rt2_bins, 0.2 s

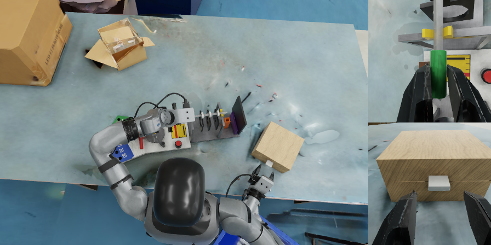R 178 -318 55, 87 -47 -16, -48 -88 0, 47. L 331 32 161, 41 -41 -81, -91 -20 -35, 16. Camera -30 9 983, 38 1 -92, 8 -100 2

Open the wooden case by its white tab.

0 128 128 128 128 128 128 107 128 128 128 128 128 128 255
